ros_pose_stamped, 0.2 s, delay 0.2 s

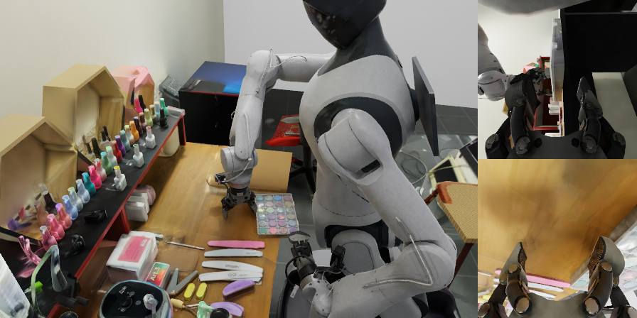R 303 77 11, 3 -4 -100, -83 -56 0, 95. L 97 157 10, 41 -91 0, 0 0 -100, 59. Camera 88 950 890, 19 -79 -58, -97 -23 0
right_pose: {position: {x: 0.3035, y: 0.0770, z: 0.0107}, orientation: {x: 0.884, y: -0.467, z: 0.023, w: 0.011}}
right_gripper: {position: 0.0954}
left_pose: {position: {x: 0.0975, y: 0.1567, z: 0.0096}, orientation: {x: -0.150, y: 0.691, z: -0.691, w: 0.146}}
left_gripper: {position: 0.0588}

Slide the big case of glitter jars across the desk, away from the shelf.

right_pose: {position: {x: 0.3173, y: 0.0742, z: 0.0362}, orientation: {x: 0.886, y: -0.463, z: 0.024, w: 0.011}}
right_gripper: {position: 0.0952}
left_pose: {position: {x: 0.1086, y: 0.1386, z: 0.0104}, orientation: {x: -0.143, y: 0.692, z: -0.692, w: 0.146}}
left_gripper: {position: 0.0602}
